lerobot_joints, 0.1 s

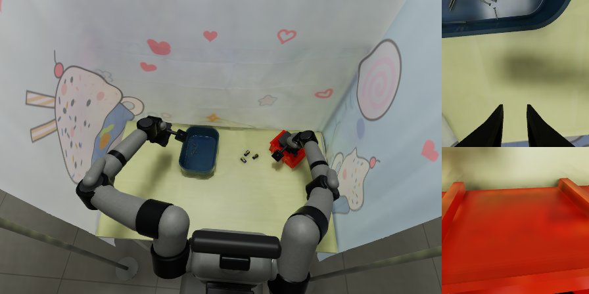R joints -46 24 -40 -46 -66 -35 -48, 580 -258 25, 24 -5 -97, 64 76 12, 18. L joints -53 61 -53 -95 -13 13 -75, 478 309 153, 1 0 -100, -99 13 -1, 22. Camera -100 34 1182, 49 2 -87, 8 -100 2
{"right_j1.pos": -46.2, "right_j2.pos": 24.1, "right_j3.pos": -39.7, "right_j4.pos": -45.8, "right_j5.pos": -65.8, "right_j6.pos": -34.5, "right_j7.pos": -48.0, "right_grip.pos": 20, "left_j1.pos": -52.5, "left_j2.pos": 60.7, "left_j3.pos": -53.1, "left_j4.pos": -94.6, "left_j5.pos": -13.0, "left_j6.pos": 13.3, "left_j7.pos": -75.1, "left_grip.pos": 24}

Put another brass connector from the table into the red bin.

{"right_j1.pos": -46.2, "right_j2.pos": 24.2, "right_j3.pos": -40.1, "right_j4.pos": -46.2, "right_j5.pos": -65.6, "right_j6.pos": -34.1, "right_j7.pos": -48.3, "right_grip.pos": 36, "left_j1.pos": -52.5, "left_j2.pos": 60.7, "left_j3.pos": -53.1, "left_j4.pos": -94.6, "left_j5.pos": -13.0, "left_j6.pos": 13.3, "left_j7.pos": -75.1, "left_grip.pos": 24}
